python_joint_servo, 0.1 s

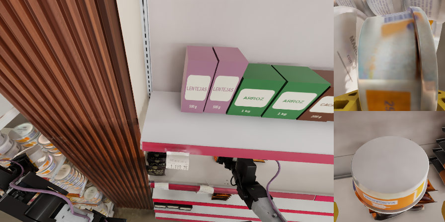R joints 9 54 30 -3 17 9, 322 -310 177, 89 -15 -44, -17 -98 -1, 93. L joints 74 98 55 15 35 -75, 222 727 159, 76 54 -38, 29 23 93, 48. Camera -56 29 852, 71 3 -71, 6 -100 3
right.servo_j([0.156, 0.934, 0.521, -0.061, 0.291, 0.149])
right.gripper.move(0.093)
left.servo_j([1.286, 1.706, 0.961, 0.268, 0.610, -1.305])
left.gripper.move(0.048)

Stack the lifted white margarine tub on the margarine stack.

right.servo_j([0.134, 1.015, 0.485, 0.083, 0.264, 0.118])
right.gripper.move(0.094)
left.servo_j([1.280, 1.738, 0.961, 0.324, 0.601, -1.314])
left.gripper.move(0.005)
